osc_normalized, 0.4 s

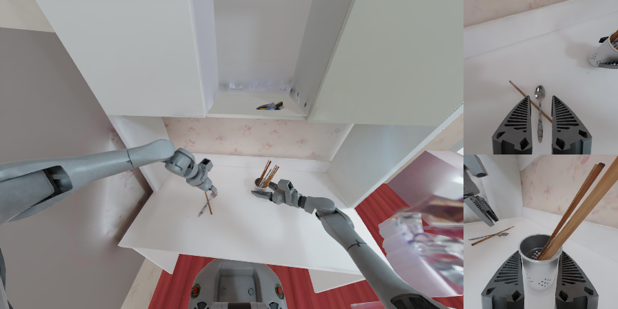R 546 -132 56, 63 68 -37, 73 -68 0, 100. L 503 149 88, 33 -17 -93, -46 -89 0, 56. Base. Camera 54 23 699, 78 1 -62, 0 -100 -1

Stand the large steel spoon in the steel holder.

[0.000, 0.000, 0.000, 0.000, 0.000, 0.000, -0.59, 0.011, 0.031, -0.014, 0.019, 0.025, 0.016, 0.04, 0.000, 0.000, 0.000]
